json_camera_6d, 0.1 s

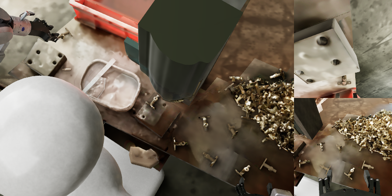R 301 244 924, 15 -60 79, 98 19 -3, 69. L -338 -237 1190, 39 -8 92, -61 -77 19, 29. Camera 1167, 0 -25 -97
{"right": {"position": [0.301, 0.244, 0.924], "rotation": [0.132, -0.777, -0.615, 0.980, 0.194, -0.035], "gripper": 0.069}, "left": {"position": [-0.338, -0.237, 1.190], "rotation": [-0.692, 0.630, 0.353, -0.606, -0.772, 0.189], "gripper": 0.029}}

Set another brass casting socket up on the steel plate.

{"right": {"position": [0.301, 0.244, 0.924], "rotation": [0.132, -0.777, -0.615, 0.980, 0.194, -0.035], "gripper": 0.069}, "left": {"position": [-0.329, -0.234, 1.221], "rotation": [-0.689, 0.634, 0.352, -0.607, -0.770, 0.197], "gripper": 0.030}}
